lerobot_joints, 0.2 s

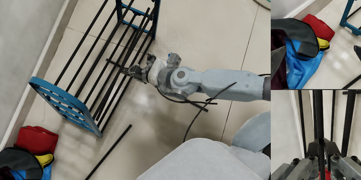R joints -54 36 -19 102 137 10 12, 479 -158 220, 69 41 -60, -52 -30 -80, 8. L joints 116 -61 -48 -113 -24 9 18, 302 333 234, 77 -23 -59, -27 -96 1, 101. Camera 106 47 1455, 22 -16 -96, -59 -81 0
{"right_j1.pos": -54.5, "right_j2.pos": 36.3, "right_j3.pos": -19.5, "right_j4.pos": 101.7, "right_j5.pos": 136.6, "right_j6.pos": 9.5, "right_j7.pos": 12.3, "right_grip.pos": 8, "left_j1.pos": 116.3, "left_j2.pos": -60.7, "left_j3.pos": -48.5, "left_j4.pos": -113.3, "left_j5.pos": -24.4, "left_j6.pos": 9.4, "left_j7.pos": 18.4, "left_grip.pos": 100}

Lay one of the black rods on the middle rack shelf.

{"right_j1.pos": -54.0, "right_j2.pos": 39.5, "right_j3.pos": -20.0, "right_j4.pos": 102.0, "right_j5.pos": 135.0, "right_j6.pos": 14.4, "right_j7.pos": 14.7, "right_grip.pos": 0, "left_j1.pos": 116.3, "left_j2.pos": -60.7, "left_j3.pos": -48.5, "left_j4.pos": -113.3, "left_j5.pos": -24.4, "left_j6.pos": 9.4, "left_j7.pos": 18.4, "left_grip.pos": 100}
